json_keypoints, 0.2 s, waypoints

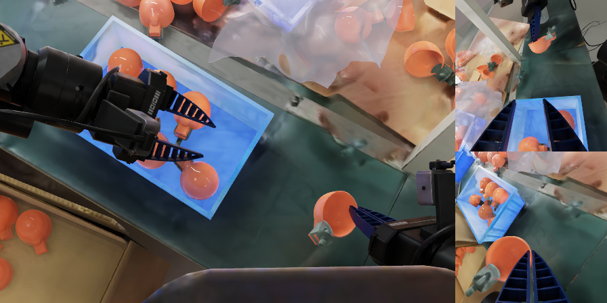R 269 -182 135, 54 49 -69, 16 -86 -48, 3. L 363 39 209, -16 -84 -51, -83 40 -39, 39. Camera 122 5 930, 29 -1 -96, -2 -100 0
{"right": {"points": [203.7, -240.5, 217.5, 266.8, -172.3, 140.8, 270.6, -192.0, 129.7]}, "left": {"points": [382.6, 140.5, 270.5, 338.8, 51.3, 197.0, 387.8, 27.7, 220.3]}}

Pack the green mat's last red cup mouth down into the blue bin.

{"right": {"points": [226.1, -223.0, 214.0, 288.5, -142.8, 149.3, 290.0, -157.4, 135.8]}, "left": {"points": [372.6, 143.8, 266.9, 330.0, 39.6, 215.8, 382.3, 23.6, 239.6]}}
